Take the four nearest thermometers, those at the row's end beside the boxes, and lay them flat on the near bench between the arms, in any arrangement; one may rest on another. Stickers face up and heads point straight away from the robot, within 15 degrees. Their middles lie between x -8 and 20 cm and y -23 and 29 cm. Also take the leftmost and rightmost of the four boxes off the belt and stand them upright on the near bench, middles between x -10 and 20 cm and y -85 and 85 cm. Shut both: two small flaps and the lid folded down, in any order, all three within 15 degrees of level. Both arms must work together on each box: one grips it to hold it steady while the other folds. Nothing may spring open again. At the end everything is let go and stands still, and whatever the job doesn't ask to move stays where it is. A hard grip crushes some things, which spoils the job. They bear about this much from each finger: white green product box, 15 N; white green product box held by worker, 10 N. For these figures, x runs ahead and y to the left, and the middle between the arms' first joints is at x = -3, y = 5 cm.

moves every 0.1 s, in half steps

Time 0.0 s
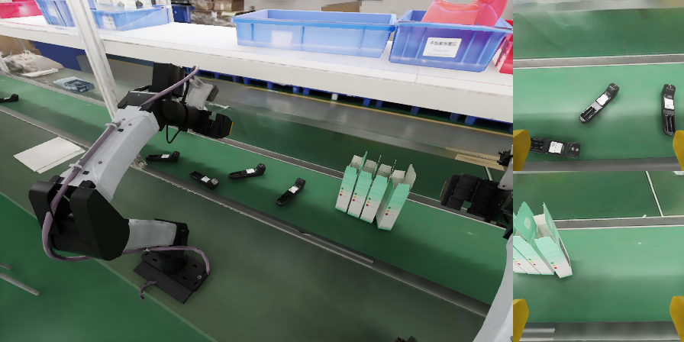C538 R608584337540554574587503451094 L470582417545551573585500447094

L513528495493502504500
L525554488487504510500
L525556488487502510500
L524558489485500511494
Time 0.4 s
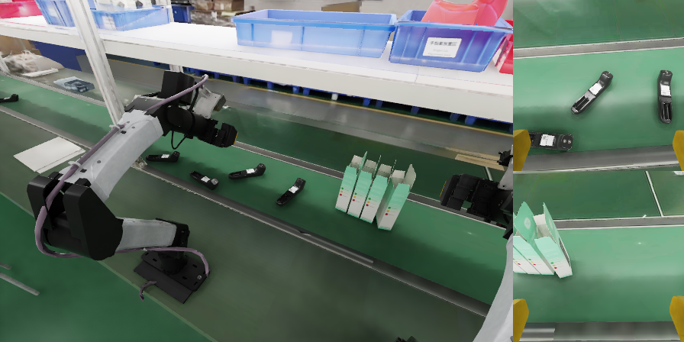C538 R608584337540554574587503451094 L473589415546557569583501444094

L525564491484498512494
L530574488482500512500
L519556494487498510500
L520552495487496510500
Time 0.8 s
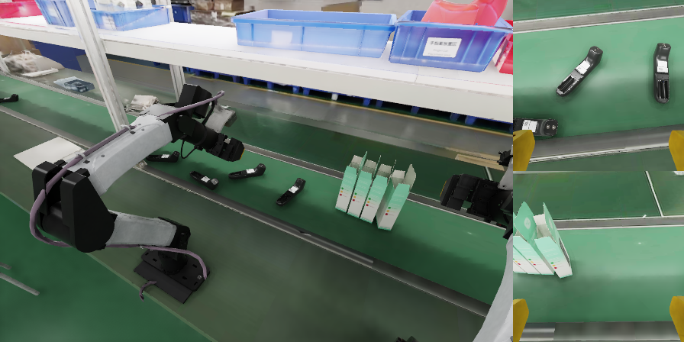C538 R608584337540554574587503451094 L479602412543568560581501441089

L528556496487498510500
L537566493484500512500
L525552495487498510500
L530548500489496509492
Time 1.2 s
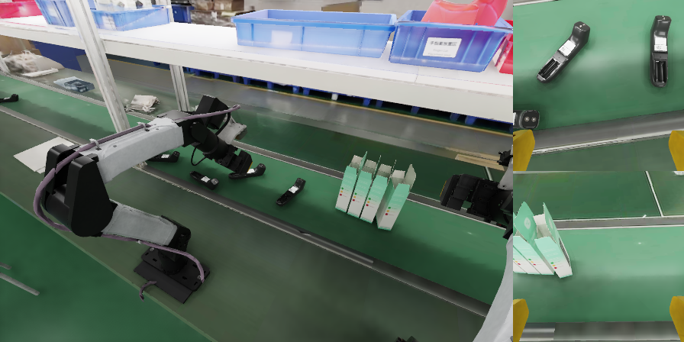C538 R608584337540554574587503451094 L484612410539576552579501439086

L539548504487498510492
L549562502482500512500
L536546503487498510500
L542536509489498509500
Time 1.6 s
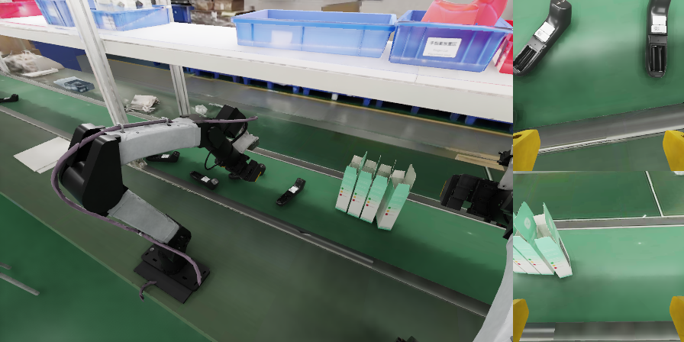C538 R608584337540554574587503451094 L491622410534583543578501437081

L553532514489498509500
L570538518485500511500
L559508524495498503500
L566494532496498500492
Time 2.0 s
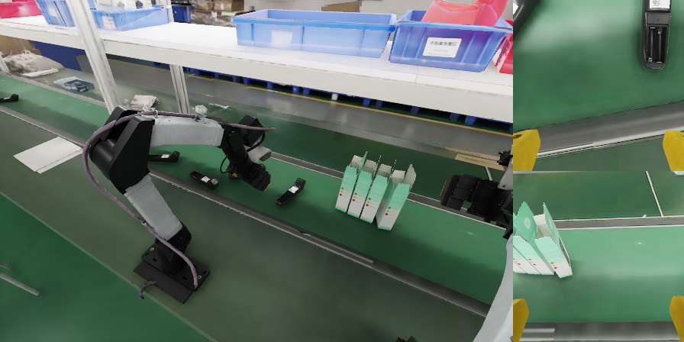C538 R608584337540554574587503451094 L498632410527591533576501435079

L575494536494498501492
L588506538490500506500
L565504526493500504500
L567502526492500502500
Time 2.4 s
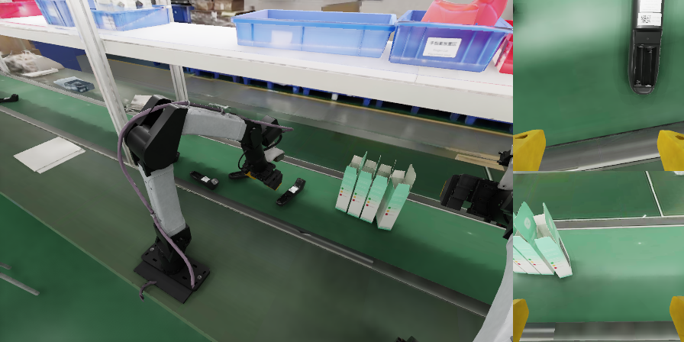C538 R608584337540554574587503451094 L507637414522594525575500434073

L576502529490502503500
L590508534489502504500
L571508524490502503500
L565502521493500499492
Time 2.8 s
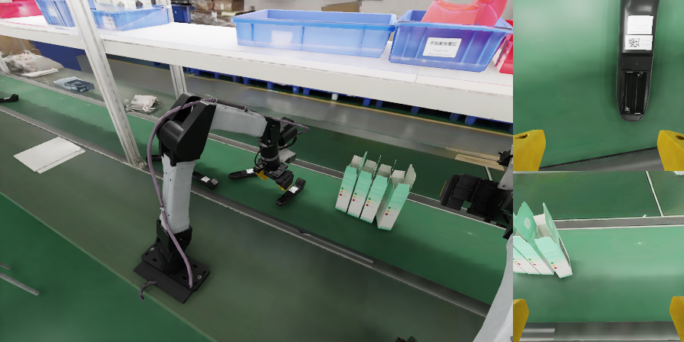C538 R608584337540554574587503451094 L516641417515597518574501433071

L561496519495500498492
L563496518494502497500
L553500514494502497500
L548498512495500496500
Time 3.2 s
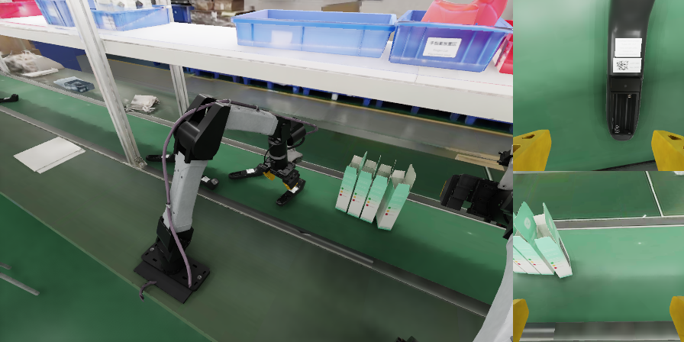C538 R608584337540554574587503451094 L522643420512598514574500432066

L544494510495500496500
L541492507
L539494508498500497500
L539494508496500497500
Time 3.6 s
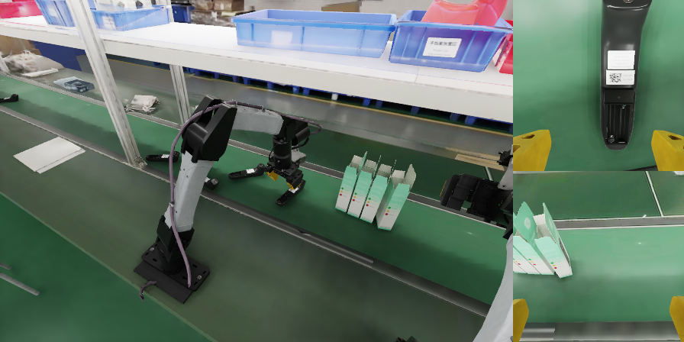C538 R608584337540554574587503451094 L525644421511599511573500432066

L539496508
L533494507
L527492503
L524488502499500494500
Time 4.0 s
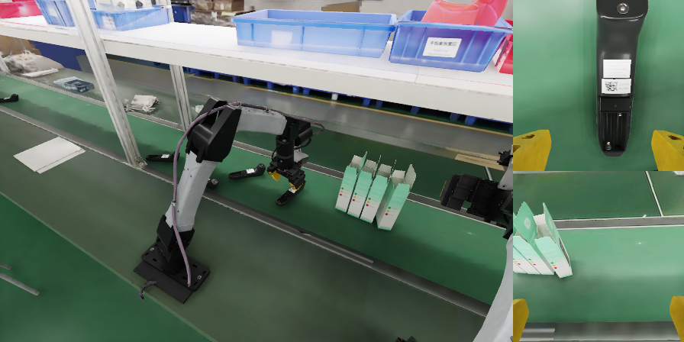C538 R608584337540554574587503451094 L526645421510599510573500432066

L524488502499500494500
L524488502499500494500
L523490503
L519492501
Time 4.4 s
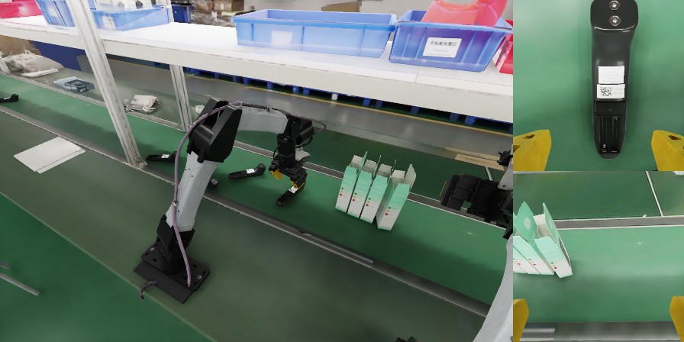C538 R608584337540554574587503451094 L528644422512599510573498432066

L511496499
L506498499
hold
hold
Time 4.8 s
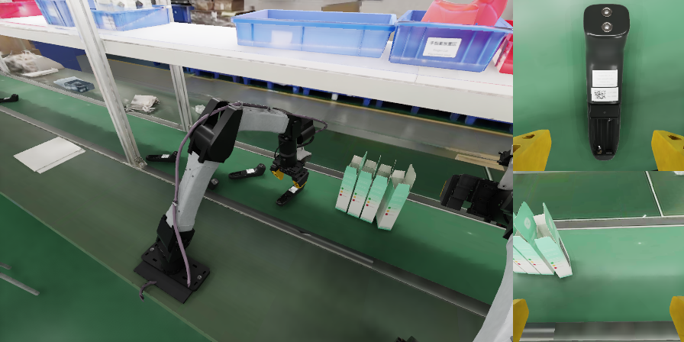C538 R608584337540554574587503451094 L530643422513599509573497432066

hold
hold
L503512501495500507492
L506526499490502515492
L510546501486502519500
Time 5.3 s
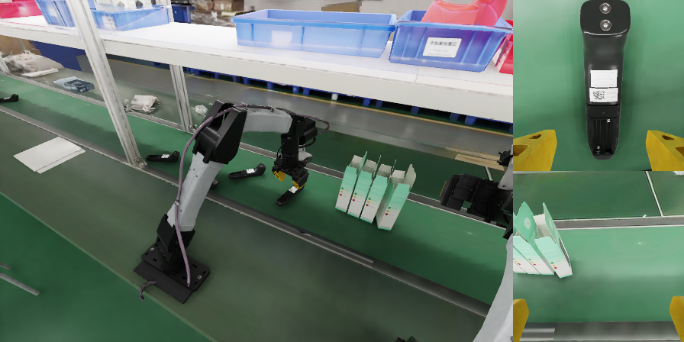C538 R608584337540555574587503451094 L530646421508600505573498432058

L510554501486502519500
L508542502490502515500
L505532504497500506500
L505524504
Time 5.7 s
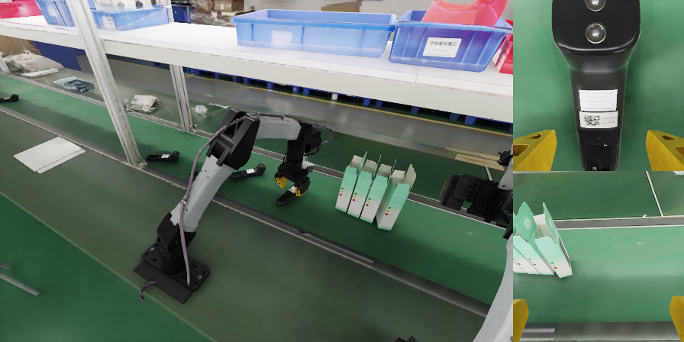C538 R608584337540555574587503451094 L531653421499600498573499431058

L499522503
L498526501
L491532496
L486538492497500506500
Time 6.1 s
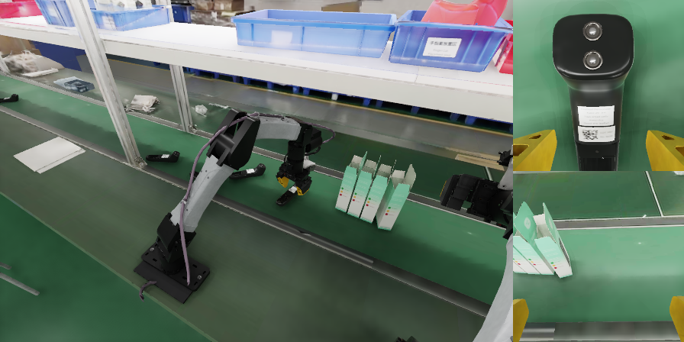C538 R608584337540555574587503451094 L533654423502600501573499431058

L485542490497500506500
L485538490497500506500
L485532490497500506500
L483528491497500506500
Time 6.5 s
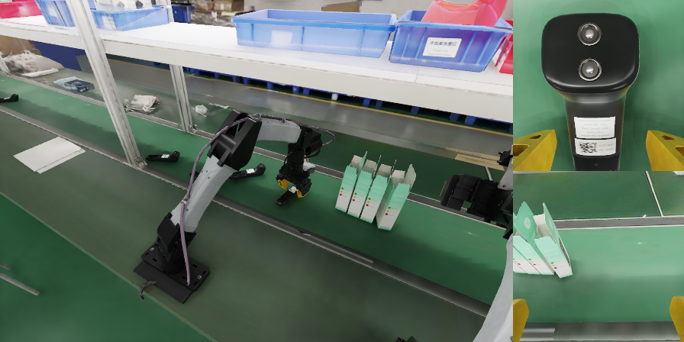C538 R608584337540555574587503451094 L533656423502600501573499431058

L483526491497500506484
L483526491497500506484
L483524491497500506493
L483524491497500506500
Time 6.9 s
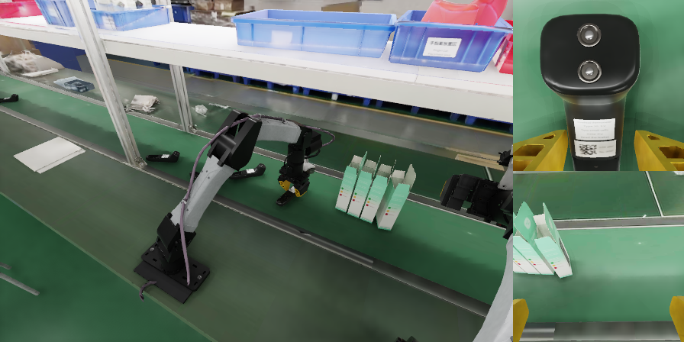C538 R608584337540555574587503451094 L533657423502600501573499431043

L483524491497500506500
L483524491497500506500
L486518492497500506481
L494508497499500503481
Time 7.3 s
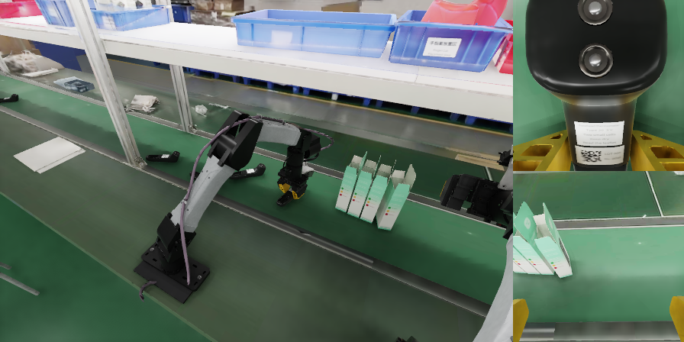C538 R608584337540555574587503451094 L532659421500600499573499431035

L497504499499500503490
L496504500499500503490
L496504500501500502490
L497504499
L496504497
L496504497
L496504497
L496504497
L496504497
L496504497
L496504497
L496504497
L496504497
L496504497
L496504497
L496504497
L495470491
L494436485
L493432458500496500490
L494430437504492495490
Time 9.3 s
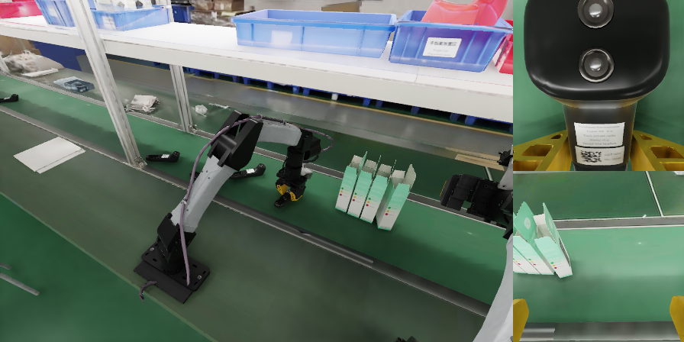C538 R608584337540555574587503451094 L529658416494600495573501432035

L499430429508490489490
L501432428509488488490
L503438432510484485490
L499448429508482486490
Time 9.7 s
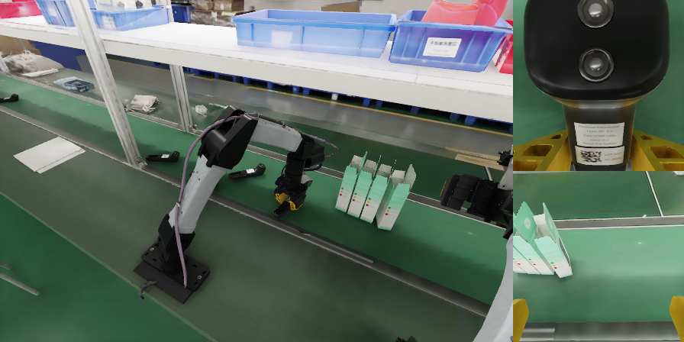C538 R608584337540555574587503451094 L526655402494600496576502434035

L497452426508482489490
L497452426507482487490
L499454429507482487490
L500454427507482487490
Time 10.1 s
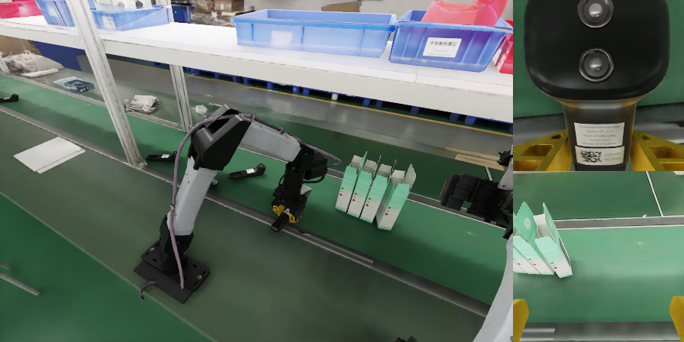C538 R608584337540555574587503451094 L524654390493600496579503438035

L500456427507482487490
L499458425506482485490
L499458425506482485490
L499460425506480485490
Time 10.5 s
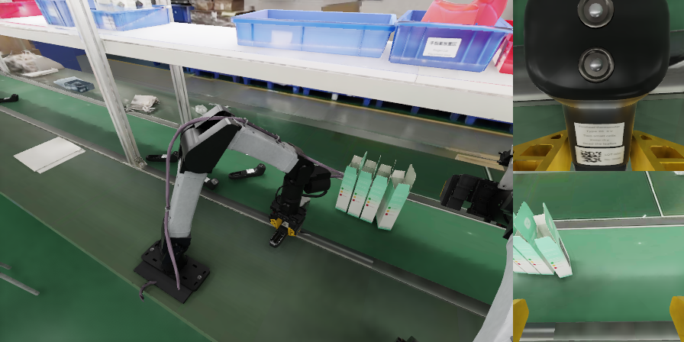C538 R608584337540555574587503451094 L520653374493600497582504443035

L501462424504480486490
L501468424504482486490
L502470430504486486490
L503472439502488487490
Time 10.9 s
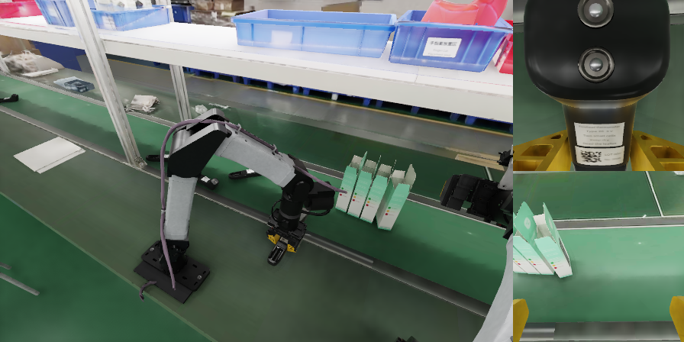C538 R608584337540555574587503451094 L518653361493600499584505447035

L505472451501490486490
L508484470501490486490
L511490482501492486490
L511494491500494488490
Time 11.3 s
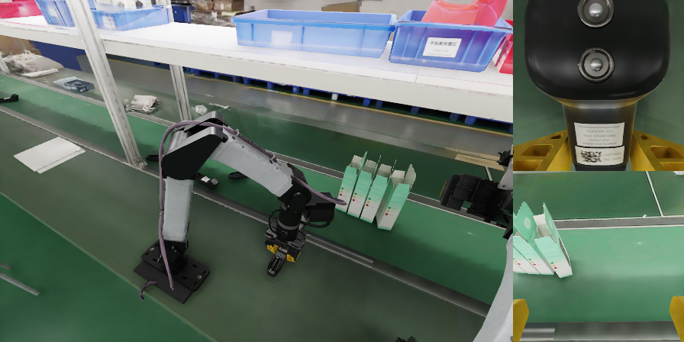C538 R608584337540555574587503451094 L517655355494600499586504449035

L510492494500496488490
L513492495499498489490
L510494494500498491490
L512494493500500491490
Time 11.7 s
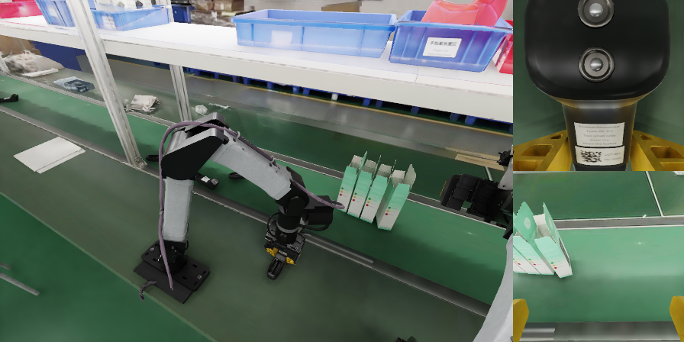C538 R608584337540555574587503451094 L517657355496600499587503450035

L509498492501500493490
L510496494499500494490
L510494497499500494490
L510494497499500494490
L510494497499500494490
L510494497499500494490
L510494497499498494490
L510494497499500494490
L510494497
L510494497
L510494497
L510494497
L510494497
L510494497
L510494497
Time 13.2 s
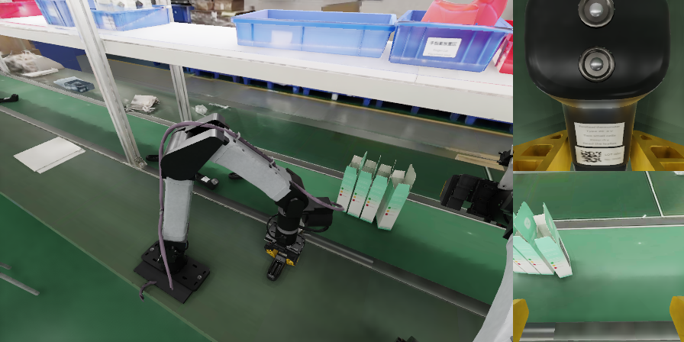C538 R608584337540555574587503451094 L517658354496600500587503450035

L510494497499498494514
L510494497499498494514
L507492496500500496510
L503490498
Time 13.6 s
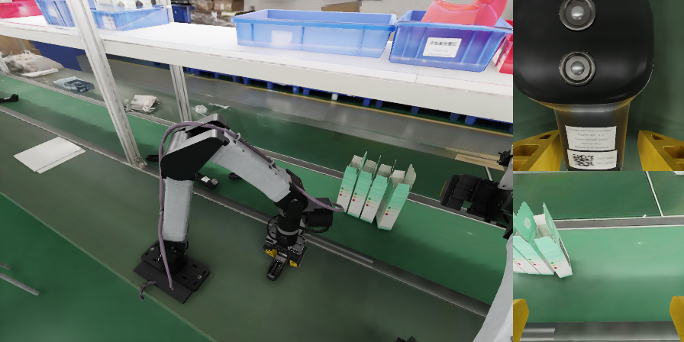C538 R608584337540555574587503451094 L518658354498600500587501450047

L502490499
L503490501
L504452500
L505412502
L511394535501508490500
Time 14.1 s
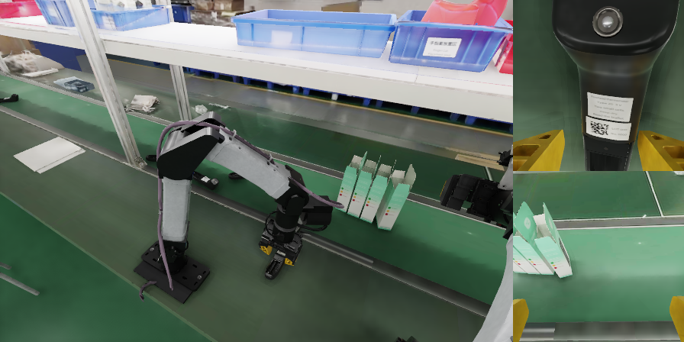C538 R608584337540555574587503451094 L515653354493600499586506450048

L518396568504516482500
L502432590506522485500
L493464598507528492500
L489480595508532493500
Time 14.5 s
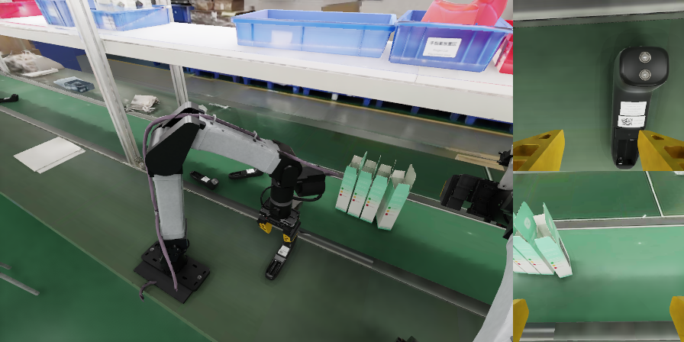C538 R608584337540555574587503451094 L514644364498600499585501447048

L492484568509528495500
L489484570509530495506
L484486578510530497506
L478488592510530497500
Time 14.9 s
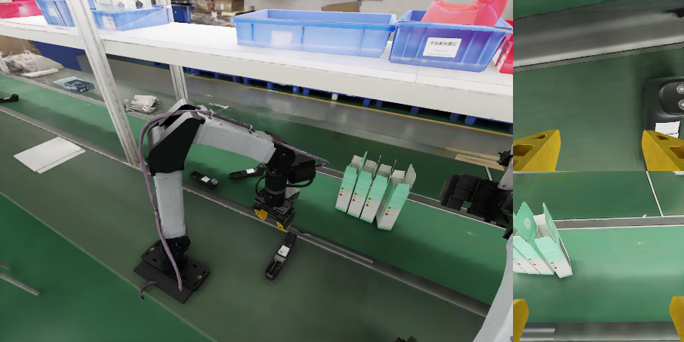C538 R608584337540555574587503451094 L511643376499600500578501437053

L484488571510526497500
L485490572510528497500
L483490580510530497500
L479490594510530497500
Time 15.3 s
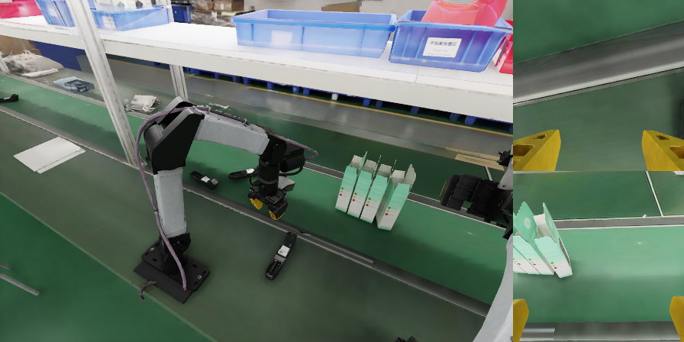C538 R608584337540555574587503451094 L507643387500600502572502430053

L488490573511526499500
L491490574511528499500
L491490586511528499500
L488492601510530497500
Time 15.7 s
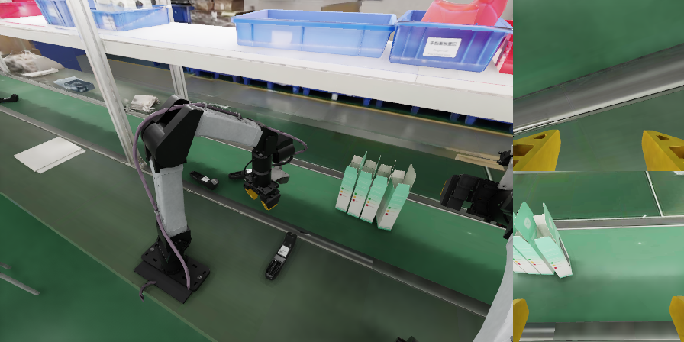C538 R608584337540555574587503451094 L503643398501600504565503424053

L492494580509526500500
L491496578509528500506
L491494586509528500506
L488494601511530499500
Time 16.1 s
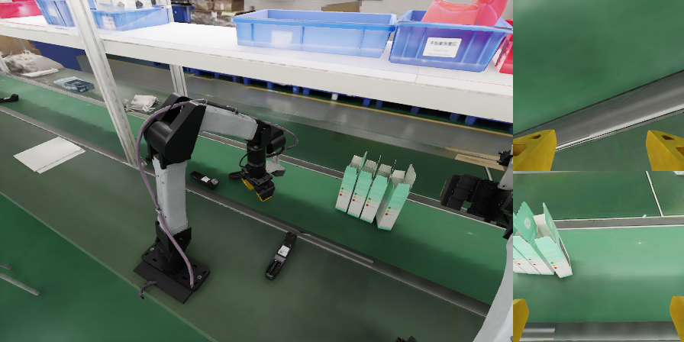C538 R608584337540555574587503451094 L500643409502600506557504418059

L492494580509524500500
L491494578509526500500
L487494587509528500500
L483496601509530500500
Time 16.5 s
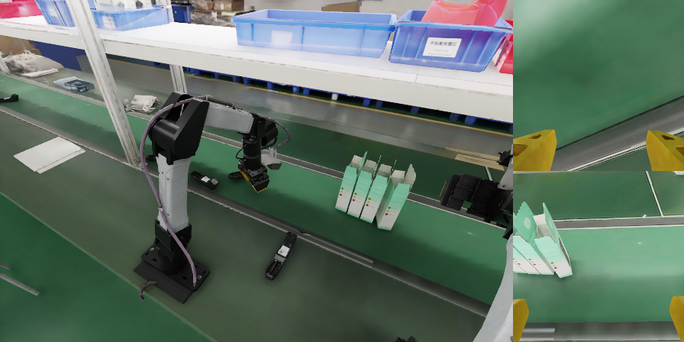C538 R608584337540555574587503451094 L498643418503600508550506414059

L488496580507524501500
L488496578507526501505
L486496586509528500505
L482496595508528498500
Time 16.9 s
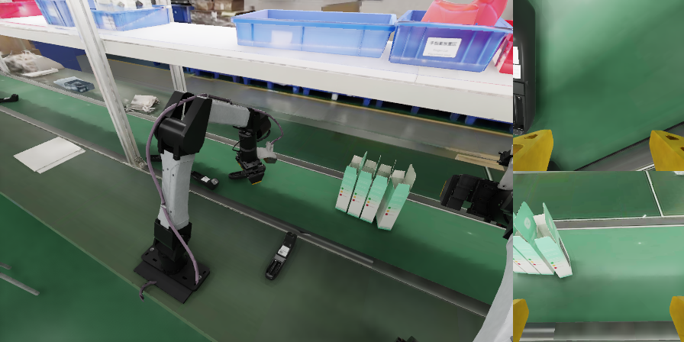C538 R608584337540555574587503451094 L494643430503599511541508409063

L486498577506524499500
L491498567505522497500
L496496559505520497500
L496496555503518498500
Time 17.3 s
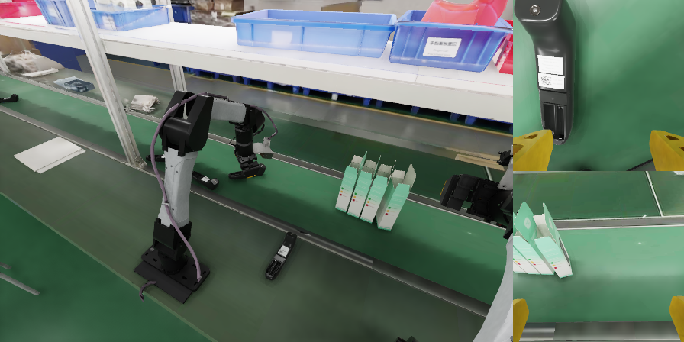C538 R608584337540555574587503451094 L491643441504599513533511406063

L494498551503516498500
L494500542501514497500
L495500537501512497500
L496500534501510497500
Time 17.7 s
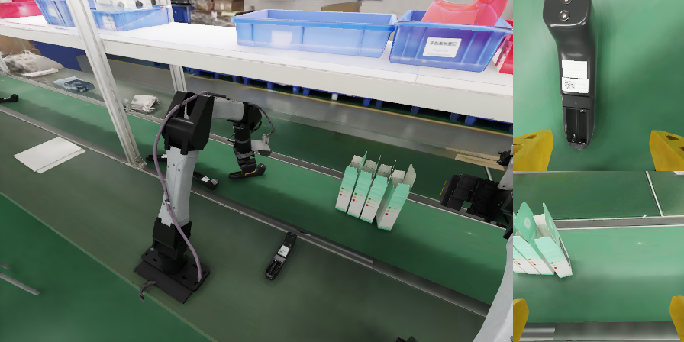C538 R608584337540555574587503451094 L490643445505599514528512405063

L497498531501510497500
L497500531501510497500
L497500531501510497500
L499500526501508497500
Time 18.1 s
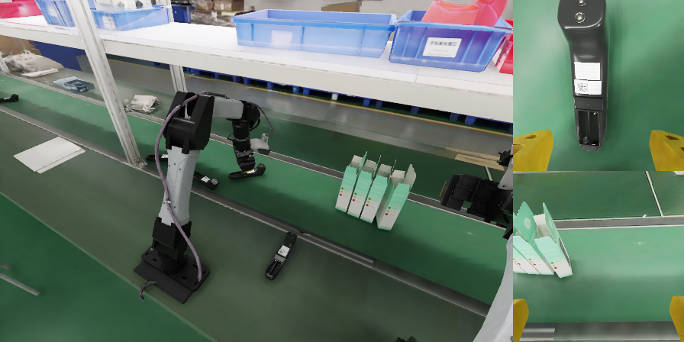C538 R608584337540555574587503451094 L489643448505599515525513404063

L500500521501506497500
L502500515
L502500515
L502500515
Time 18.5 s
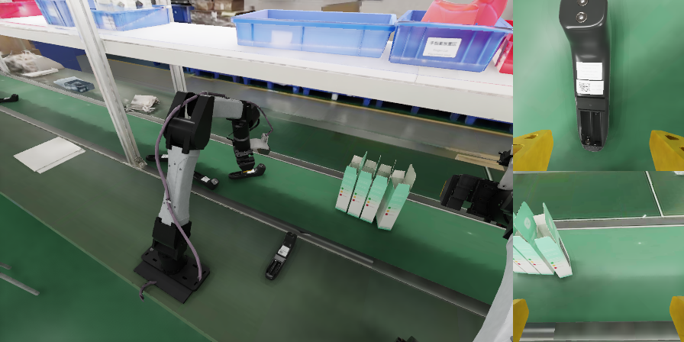C538 R608584337540555574587503451094 L489643448505599515524513404063

L502500515
L501500513
L499500507
hold
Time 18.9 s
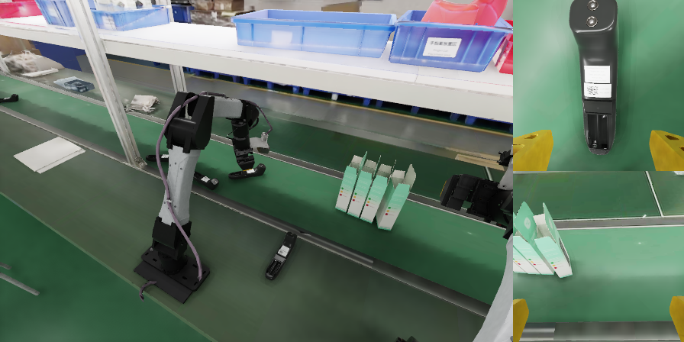C538 R608584337540555574587503451094 L489643450507599515523513404063

hold
hold
hold
L502512503491498505494
L503524510482498508494
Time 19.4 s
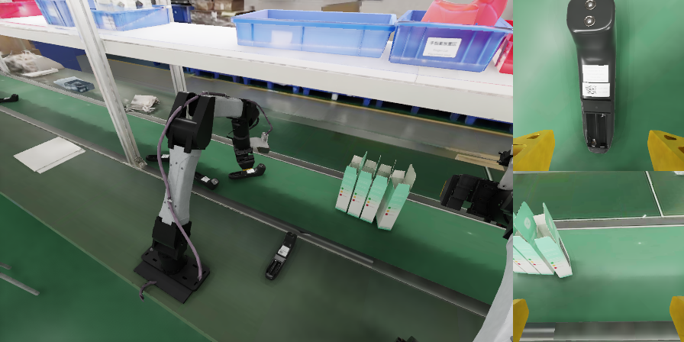C538 R608584337540555574587503451094 L489644450505599511523510403059

L506544515478498510500
L506552515478500510500
L504540511484500509500
L503532510493500504500
